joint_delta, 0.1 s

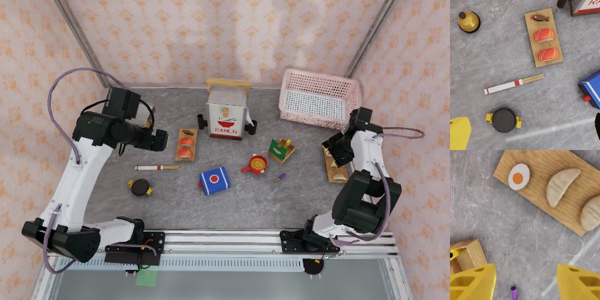R joints -22 84 65 -57 -5 41, 286 -401 132, 25 -1 -97, -85 -48 -22, 47. L joints -12 70 86 -77 -2 -3, 259 237 286, 47 -10 -88, -21 -98 0, 93. Camera -165 -1 939, 50 -1 -86, 0 -100 1

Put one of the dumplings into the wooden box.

R470575569438535612501
